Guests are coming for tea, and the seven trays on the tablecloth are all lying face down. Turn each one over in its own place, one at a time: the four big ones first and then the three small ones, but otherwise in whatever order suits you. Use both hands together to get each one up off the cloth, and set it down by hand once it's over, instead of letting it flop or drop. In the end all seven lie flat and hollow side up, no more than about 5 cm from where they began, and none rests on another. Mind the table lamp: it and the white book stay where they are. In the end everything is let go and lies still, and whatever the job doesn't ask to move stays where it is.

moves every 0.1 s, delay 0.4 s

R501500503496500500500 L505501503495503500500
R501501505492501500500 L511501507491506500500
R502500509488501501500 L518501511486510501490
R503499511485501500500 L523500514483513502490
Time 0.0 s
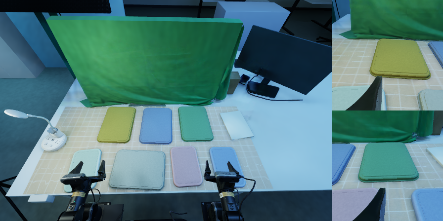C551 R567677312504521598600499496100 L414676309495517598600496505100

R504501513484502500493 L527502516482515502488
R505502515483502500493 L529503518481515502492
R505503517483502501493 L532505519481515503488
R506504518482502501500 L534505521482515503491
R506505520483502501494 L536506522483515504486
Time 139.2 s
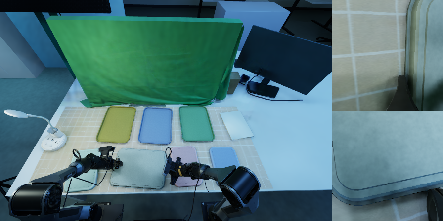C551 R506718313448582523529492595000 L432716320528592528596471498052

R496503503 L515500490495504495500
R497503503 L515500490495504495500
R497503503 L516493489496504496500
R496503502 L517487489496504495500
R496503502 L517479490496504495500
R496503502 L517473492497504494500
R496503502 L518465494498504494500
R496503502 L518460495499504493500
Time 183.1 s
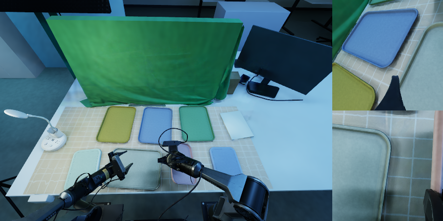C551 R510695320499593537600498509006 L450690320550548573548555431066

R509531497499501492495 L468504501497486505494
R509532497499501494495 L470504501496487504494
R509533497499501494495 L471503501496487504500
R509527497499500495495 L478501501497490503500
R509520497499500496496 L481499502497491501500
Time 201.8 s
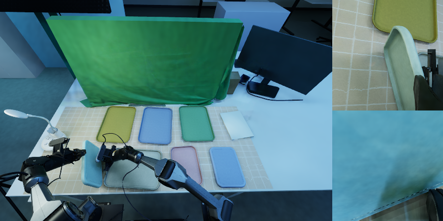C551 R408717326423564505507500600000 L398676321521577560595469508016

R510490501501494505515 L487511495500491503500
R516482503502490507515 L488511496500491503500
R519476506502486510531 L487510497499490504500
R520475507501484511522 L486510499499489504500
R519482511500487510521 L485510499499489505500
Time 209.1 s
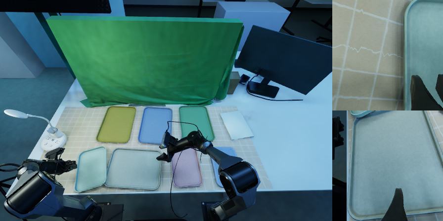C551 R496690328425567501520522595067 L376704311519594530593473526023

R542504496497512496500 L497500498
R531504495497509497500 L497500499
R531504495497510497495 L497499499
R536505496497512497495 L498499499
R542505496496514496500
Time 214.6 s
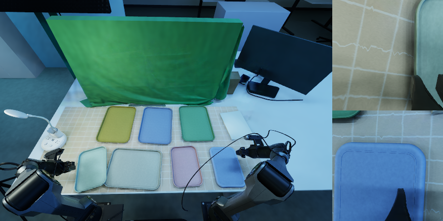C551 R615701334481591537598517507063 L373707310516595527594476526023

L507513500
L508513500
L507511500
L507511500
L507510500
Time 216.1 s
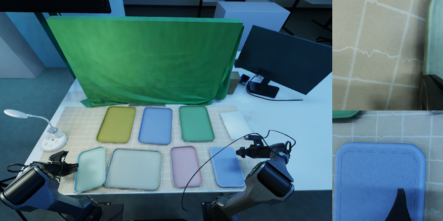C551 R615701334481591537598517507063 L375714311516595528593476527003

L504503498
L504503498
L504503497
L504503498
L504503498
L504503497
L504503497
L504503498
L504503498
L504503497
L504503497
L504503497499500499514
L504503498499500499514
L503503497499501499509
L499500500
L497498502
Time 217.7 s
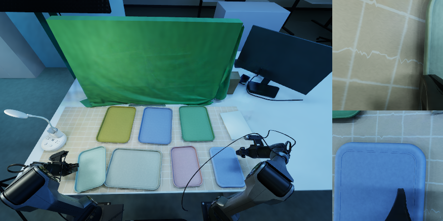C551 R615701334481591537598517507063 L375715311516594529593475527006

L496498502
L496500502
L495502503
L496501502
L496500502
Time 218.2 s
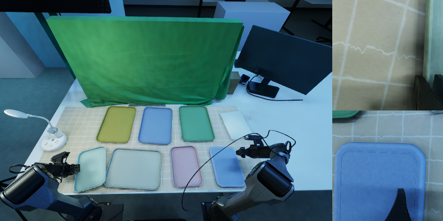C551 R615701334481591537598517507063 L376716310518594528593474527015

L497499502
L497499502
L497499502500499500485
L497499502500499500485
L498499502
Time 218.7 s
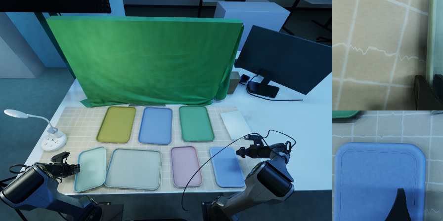C551 R615701334481591537598517507063 L376717310518595527593475526015

L499499501
hold
hold
hold
hold
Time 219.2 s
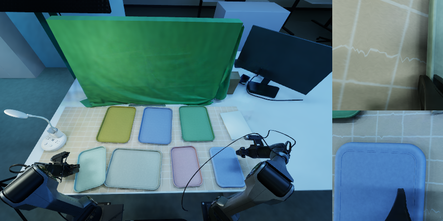C551 R615701334481591537598517507063 L376717310518594528593475526005

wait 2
L500494500500500499496
L500488500501500498496
L499483500501502496496
L498479499501503495496
L492481499501505495497
L487485498501506496497
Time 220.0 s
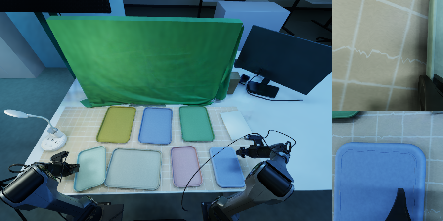C551 R615701334481591537598517507063 L375716311518594528593474527005

L485492498501507497497
L484497498500509497497
L485503498499509499497
L488507498499508500497
L493507497499506500497
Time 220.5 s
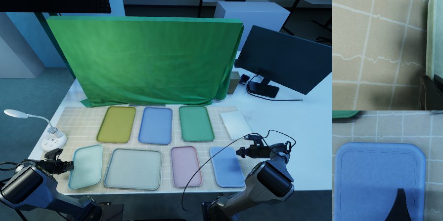C551 R615701334481591537598517507063 L370709312523593529593471522005

L497508496499504501497
L499509496
L500510497500501502497
L502511497499501502497
L504510497
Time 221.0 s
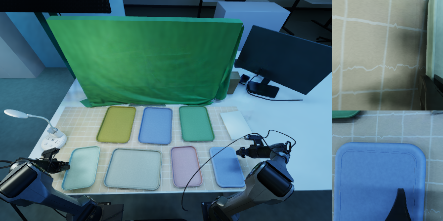C551 R615701334481591537598517507063 L364711312525593526595471514005

L504510497
L504510497499501500497
L505508497
L505505497
L506504497
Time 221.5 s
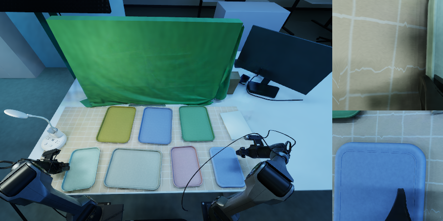C551 R615701334481591537598517507063 L363714312521594525596475514005

L506504497
L506504497
L506504497
L505503497
L503502498
L501501499
hold
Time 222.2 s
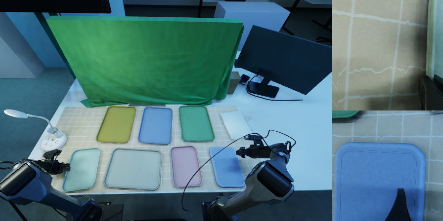C551 R615701334481591537598517507063 L364716312521594525596475515005

hold
R499504500498500500500 L500501499500501500522
R498507500497500501500 L500501499500500500522
R497512500496500502500 L496486503504499504514
R497515500495500503500 L492470508508499508500
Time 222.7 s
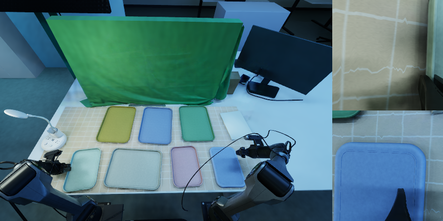C551 R615701334481591537598517507063 L364716312522594525596474514005

R497514501496499502500 L489458510511499511500
R499511501497499502500 L490453511513498511500
R500505502 L508463508510500508500
R501501503 L527474506506502504500
R501499503 L538483504503503502500
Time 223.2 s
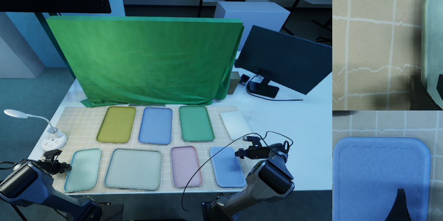C551 R614706333478592531598521506063 L363711313515595529598482509025

R501498503 L541487505502505501496
R501498503 L541489505502505502500
R501498503 L541490504501506502500
R500499502 L526493503501503502500
L526493503502504502500
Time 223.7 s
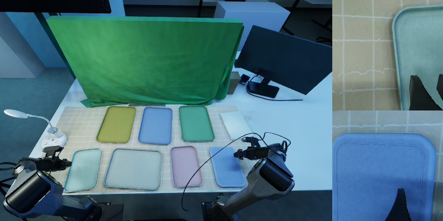C551 R614708333477593530597522507063 L373701315509593536599489502024

L530493503502507502500
L538493503503509503500
L526494503502505502500
L526494503503506502495
L531493504503509502495
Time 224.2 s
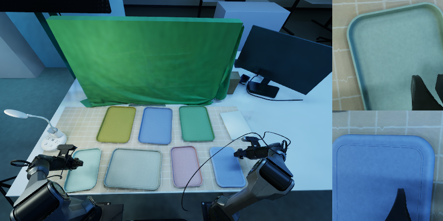C551 R614707333477593530597522507063 L388699316512593535599491489022

L535493504503511502500
L538494504503512501500
L539494504503513501500
L533494504503511500500
L533494504503512500500
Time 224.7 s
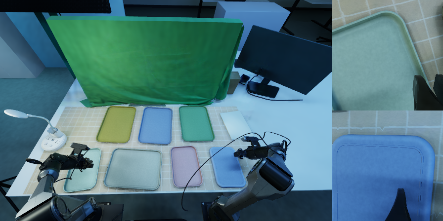C551 R614707333477593530597522507063 L403698316515593534596494472017

L536494505503514500500
L531495505503511500500
L533495505502511499494
L536495505502512499494
L532495505501511499500
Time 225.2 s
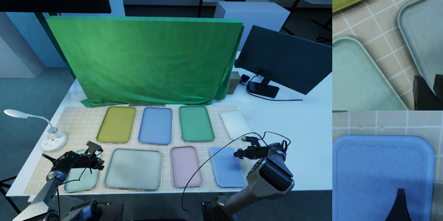C551 R614707333477593530597522507063 L418697317522592531587496450017

L533494507501511499500
L537494509501512499500
L536494509501511499500
L537494509501511499500
L540494509501511499500
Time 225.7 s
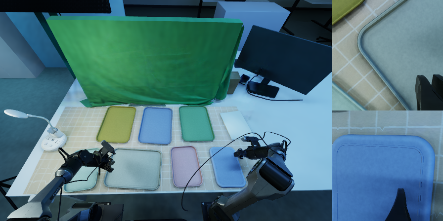C551 R614707333477593530597522507063 L433697317529592526574496433012

L543494509502511499500
L544494509502510499500
L544495509502509498500
L545495510502508498500
L531494509502504498500
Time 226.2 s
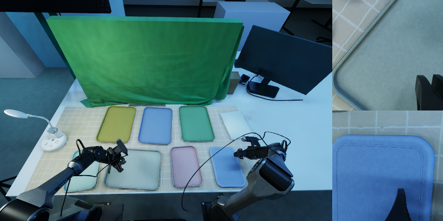C551 R614707333477593530597522507063 L449697318533593518557495418012

L532494509502503498495
L536495508502504498495
L544495509502505498500
L532495508502502498500
L532495508502502497496
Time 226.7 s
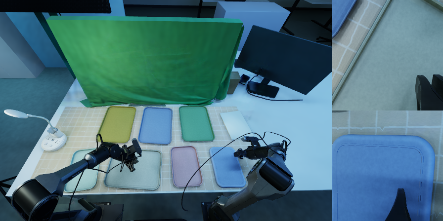C551 R614707333477593530597522507063 L464697319536593513545496411007

L537495508502502497500
L545495509503503497500
L533494508502501497500
L533495508502500497500
L538495508503500496500
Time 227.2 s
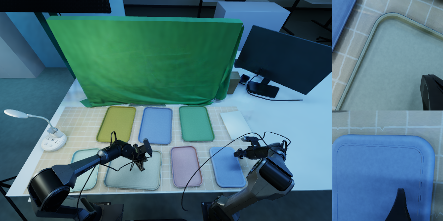C551 R614707333477593530597522507063 L478698320537592510536496407000

L546495508503501496500
L533494508502500496500
L534494508502499496500
L538495508503499495500
L546495508503499494500
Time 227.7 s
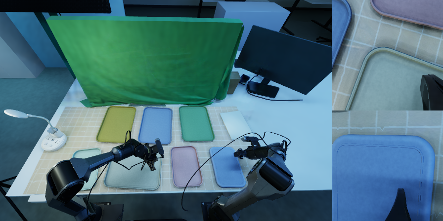C551 R614707333477593530597522507063 L493699321539592510530498405000

L534494507503499495500
L534494507502498495500
L539494508503498494500
L546495508503498493500
L534494507502498494500
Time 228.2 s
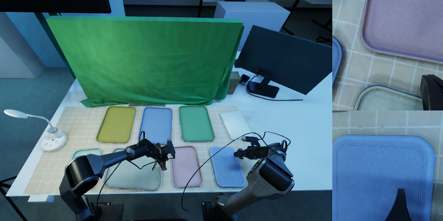C551 R614707333477593530597522507063 L507701322542590511526500404000

L534494507502498494500
L539494507502498493500
L547494507503497492500
L535493506502497493500
L535493507502497493500
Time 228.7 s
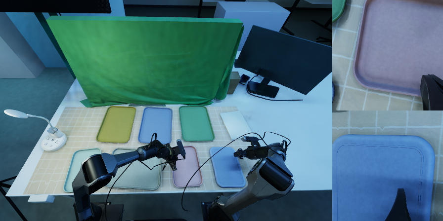C551 R614707333477593530597522507063 L520702323545588513525501403000

L539493508502497492500
L546493508503497491500
L534493506502497492500
L534493506502497492500
L539493507502496491500
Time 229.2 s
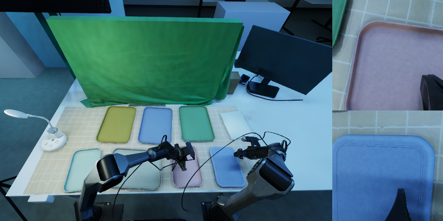C551 R614707333477593530597522507063 L534704325550585515525502403000

L547493507503496489500
L534492506502497491500
L533492506502497490500
L533491507501496490500
L535491507501496489500
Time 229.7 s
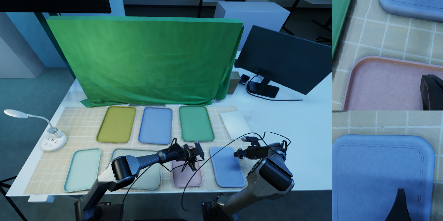C551 R614707333477593530597522507063 L549707326556581518526504403000

L531491505501497490500
L526490505501497492500
L522489505501497492500
L519488505501497493500
L516488505501497493500
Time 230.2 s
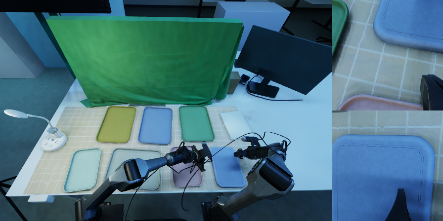C551 R614707333477593530597522507063 L561710326562576520527504404000

L514488505500497494500
L513488505500497494500
L513488505500497494500
L513488504500498494500
L510488503500498495500
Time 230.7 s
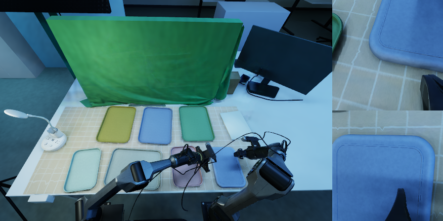C551 R614707333477593530597522507063 L567711327565572522528504404000

L507487503500498495500
L505487503500498496500
L504487504500498496500
L504486504500498496500
L504487503499498496500
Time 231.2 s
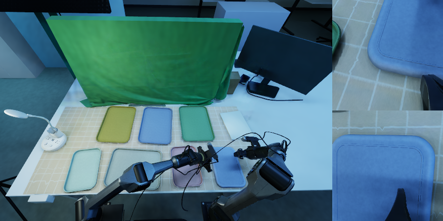C551 R614707333477593530597522507063 L570712327567571523529504404000

L504487503500498496500
L503489503500498497500
L502492502
L501494501
L500496501
L500497500
hold
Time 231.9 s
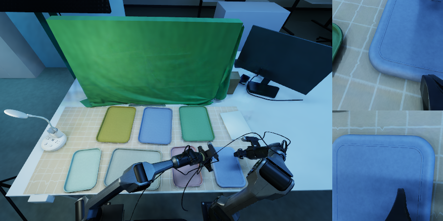C551 R614707333477593530597522507063 L571710328568569524531503405000

hold
hold
hold
R495514500496501502500 L497512501499501502500
R490526499493501505500 L495522502499501503500
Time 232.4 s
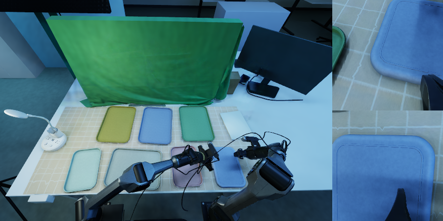C551 R614707333477593530597522507063 L571708328569568525531503405000

R490528498493501505500 L494524503499501504500
R493524496494501504500 L493531503498501505500
R495518496495501503500 L492535502497500506500
R497512496496500502500 L493529501497500505500
R498506497 L494521501497500503500
R499502498499500501500 L495514502498500502500
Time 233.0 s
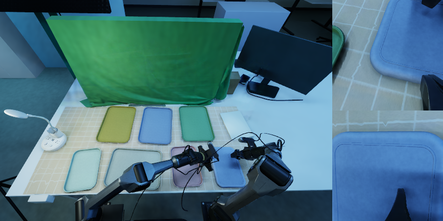C551 R611714333473593524596527505063 L571711328568569524530504405000

R496501498 L495511502
R492501498 L495511502
R489501498 L496511502
R487501498 L496510502
R487500499 L497508502
